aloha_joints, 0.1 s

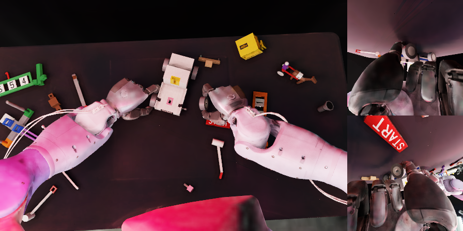R joints 60 -49 2 100 -102 -6 -38, 451 -103 45, 18 26 -95, -97 20 -13, 41, tips -54 -64 200, -51 -116 202, -28 -75 101, -8 -76 93, 11 -84 84. L joints 81 -32 -33 68 -94 -36 8, 490 66 25, 15 -43 -89, 84 -42 34, 41, tips -51 70 197, -50 123 196, -28 79 96, -7 80 91, 12 87 82. Camera 240 24 946, 20 -2 -98, -11 -99 0
[1.409, -0.557, -0.568, 1.187, -1.649, -0.624, 0.135, 0.42, -0.051, 0.070, 0.197, -0.050, 0.123, 0.196, -0.028, 0.079, 0.096, -0.007, 0.080, 0.091, 0.012, 0.087, 0.082, 1.044, -0.851, 0.040, 1.742, -1.789, -0.111, -0.667, 0.43, -0.054, -0.064, 0.200, -0.051, -0.116, 0.202, -0.028, -0.075, 0.101, -0.008, -0.076, 0.093, 0.011, -0.084, 0.084]

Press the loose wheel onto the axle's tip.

[1.409, -0.557, -0.568, 1.187, -1.649, -0.624, 0.135, 0.00, -0.051, 0.070, 0.197, -0.050, 0.123, 0.196, -0.028, 0.079, 0.096, -0.007, 0.080, 0.091, 0.012, 0.087, 0.082, 0.960, -0.855, 0.116, 1.751, -1.786, -0.157, -0.660, 0.00, -0.054, -0.064, 0.200, -0.051, -0.116, 0.202, -0.028, -0.075, 0.101, -0.008, -0.076, 0.093, 0.011, -0.084, 0.084]
